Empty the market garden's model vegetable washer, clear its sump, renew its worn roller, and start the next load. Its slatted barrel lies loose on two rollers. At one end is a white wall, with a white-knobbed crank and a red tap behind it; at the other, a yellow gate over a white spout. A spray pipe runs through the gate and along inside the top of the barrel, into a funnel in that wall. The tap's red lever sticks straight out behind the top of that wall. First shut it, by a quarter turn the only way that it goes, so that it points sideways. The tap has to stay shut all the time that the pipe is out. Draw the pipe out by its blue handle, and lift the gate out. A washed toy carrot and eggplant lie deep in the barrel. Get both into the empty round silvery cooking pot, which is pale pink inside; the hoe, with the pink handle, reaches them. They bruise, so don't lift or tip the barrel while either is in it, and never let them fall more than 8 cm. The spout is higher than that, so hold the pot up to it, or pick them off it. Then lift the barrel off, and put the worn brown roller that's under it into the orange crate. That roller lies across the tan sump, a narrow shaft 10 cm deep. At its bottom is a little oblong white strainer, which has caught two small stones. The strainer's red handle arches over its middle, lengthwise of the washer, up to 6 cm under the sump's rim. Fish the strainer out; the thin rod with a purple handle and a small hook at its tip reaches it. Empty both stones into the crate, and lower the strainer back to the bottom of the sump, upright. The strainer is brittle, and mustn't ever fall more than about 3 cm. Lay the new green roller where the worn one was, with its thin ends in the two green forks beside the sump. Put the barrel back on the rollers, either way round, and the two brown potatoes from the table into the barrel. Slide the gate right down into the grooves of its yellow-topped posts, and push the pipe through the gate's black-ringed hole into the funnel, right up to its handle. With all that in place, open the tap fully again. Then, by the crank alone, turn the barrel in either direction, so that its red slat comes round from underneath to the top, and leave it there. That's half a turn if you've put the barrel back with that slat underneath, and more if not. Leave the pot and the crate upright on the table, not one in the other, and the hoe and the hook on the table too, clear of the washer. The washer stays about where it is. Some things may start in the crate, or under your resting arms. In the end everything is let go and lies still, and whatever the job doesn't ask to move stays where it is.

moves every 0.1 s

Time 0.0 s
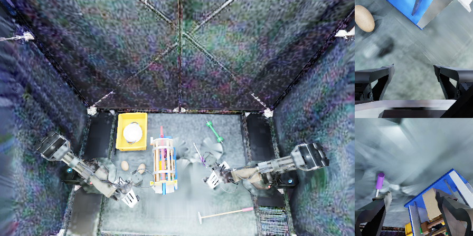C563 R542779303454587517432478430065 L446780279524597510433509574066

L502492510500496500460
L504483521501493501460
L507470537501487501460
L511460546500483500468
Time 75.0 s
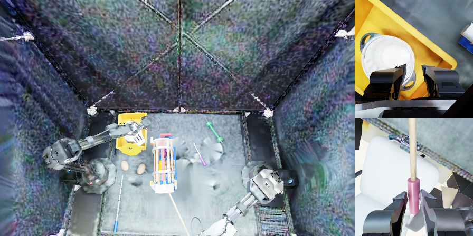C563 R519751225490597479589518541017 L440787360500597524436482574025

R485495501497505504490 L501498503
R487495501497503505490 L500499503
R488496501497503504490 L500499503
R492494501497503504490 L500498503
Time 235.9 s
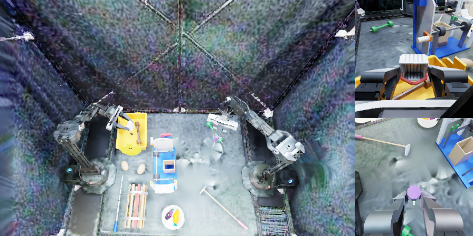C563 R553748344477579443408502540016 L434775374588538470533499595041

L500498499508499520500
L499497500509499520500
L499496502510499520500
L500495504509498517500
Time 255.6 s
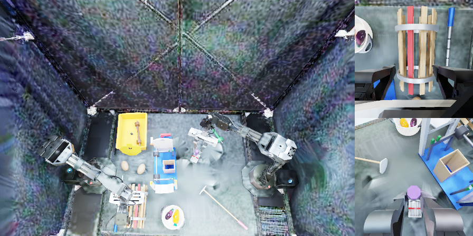C563 R527760328472580447412500547016 L449767272507599485600493499061

L495511492
L497510494
L497509494
L497509494
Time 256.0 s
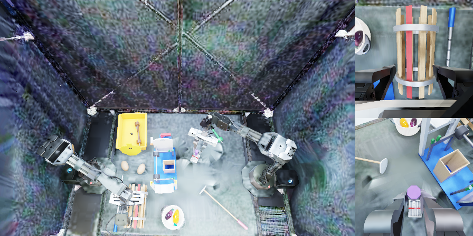C563 R527760328472580447412500547016 L449770271507599485600493499061

L497509494
L497509494
L497509494
L497506494
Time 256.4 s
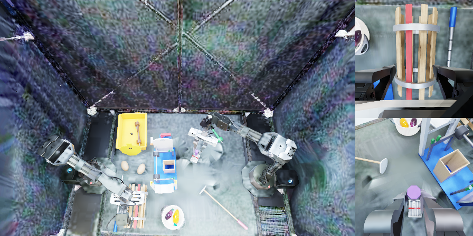C563 R527760328472580447412500547016 L449772271507599485600493499061

L496504494
L497503494
L497502493
L497502493
L497502493
L497503494
L497503494
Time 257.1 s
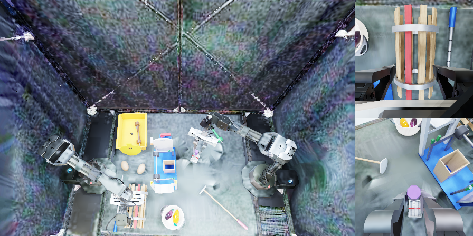C563 R527760328472580447412500547016 L448772271507599485600493499061

L498502495
L498502496
L498502497
L498501496
L498501497
L498502496
L499501496
L499501496
L499501496
L499501496
L498501496
L498501497
L499500497
L499500498
L498501498
L499500498
L499501498
R499507503 L499500498
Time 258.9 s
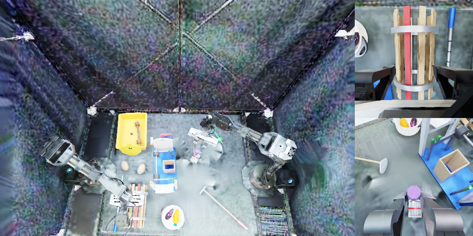C563 R527760328471580447411499546016 L448773270506599484600493498061

R499515505 L499501498
R500520505 L499501498
R500520504 L499501498
R501514503 L499500498
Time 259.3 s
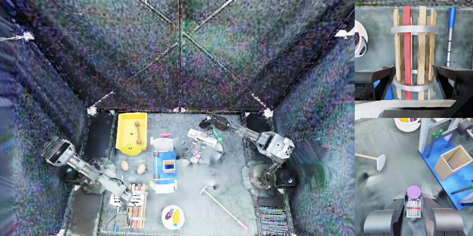C563 R527765329472580447411499545016 L448773270506599484600493498061

R501512503 L499500498
R501511503 L499501498
R501512503 L499500498
R501509503 L499500498
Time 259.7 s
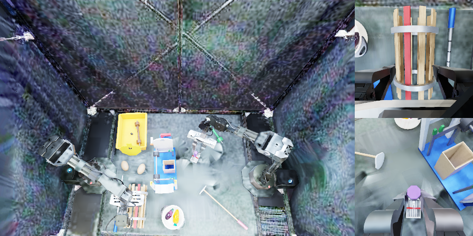C563 R527768329472580447411499545016 L448773270506599484600493498061

R501508503 L499500498
R501509503 L499500498
R502510503 L499500498
R502509503 L499501498
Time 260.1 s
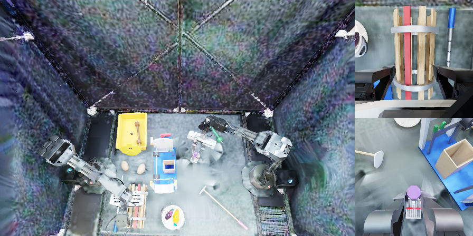C563 R527771329472580447411499545016 L448773270506599484600493498061

R502506503 L499501498
R502504503 L499500498
R501502503 L499501498
R501502503 L499500498
R501502503 L499500498
R501502503 L499500498
R501501503 L499500498
R501501503 L499501498
R502501503 L499501498
R502501503 L499501498
R501501502
R501501502
R501501502
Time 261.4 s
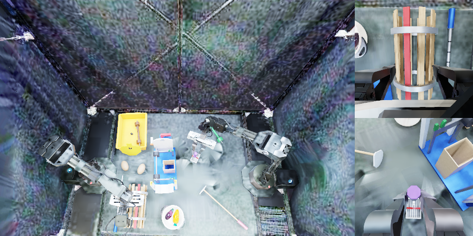C563 R527772329472580446411499545016 L448773270506599484600494498061

R501501502
R501501502
R501501502
R501501502
R502501502
R501501502
hold
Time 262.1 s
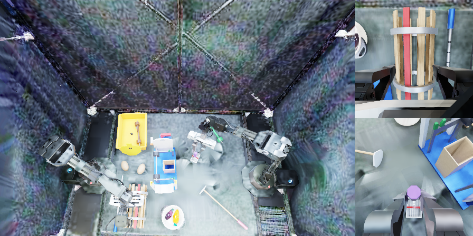C563 R527772330472580446411499546016 L448773270506599484600494498061

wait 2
R502500504
R503500507500501500490
R505500510
R506499511
R504496507
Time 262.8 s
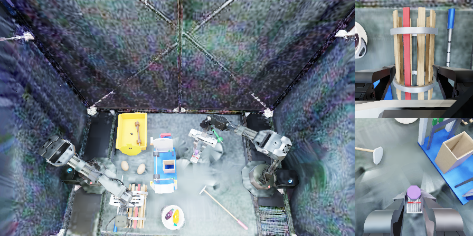C563 R529772332471579446412500547016 L448773270506599484600494498061

R502492505
R500488503
R498485502
R498480501
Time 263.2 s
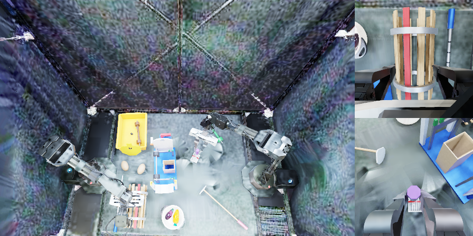C563 R530770333472579445412501547016 L448773270506599484600494498061

R498476501
R498471501
R497467501
R497468500
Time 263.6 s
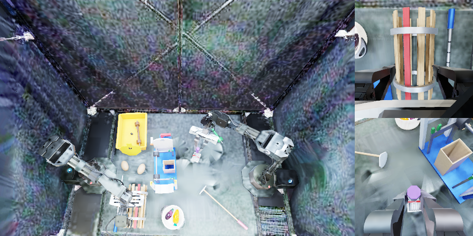C563 R529763333472579445412502547016 L448773270506599484600494498061

R498468500
R497476500502500502490
R498485499
R498491499
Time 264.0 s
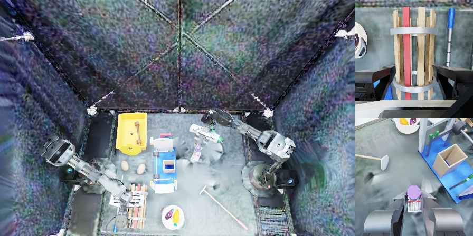C563 R529758333472579446412502548016 L448773270506599484600494498061

R499491500
R498492499
R498492499
R498491499
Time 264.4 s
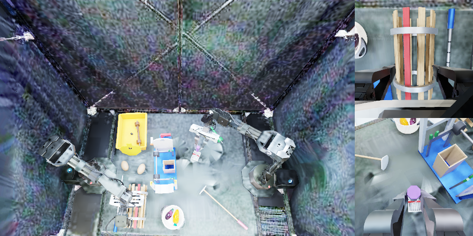C563 R529758333472579446412502548016 L448773270506599484600494498061

R498492499
R498492499
R498492500
R498492500
R498492499
R498492499
R498492499
R498492499
R498492499
R499493500
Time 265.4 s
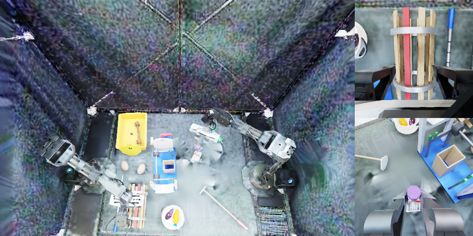C563 R529757333471579446412501548016 L448773270506599484600494498061

R499496499
R499498499
hold
hold
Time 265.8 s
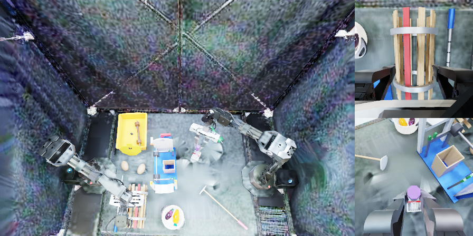C563 R529757333471579447412500548016 L448773270506599484600494498061

hold
R499498499
hold
hold
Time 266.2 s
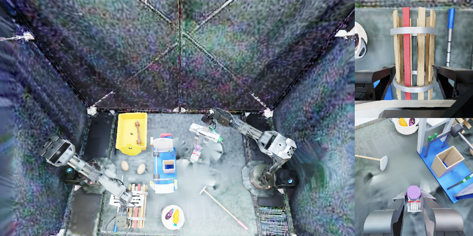C563 R529756333471580447412500548016 L448773270506599484600494498061

hold
hold
hold
hold
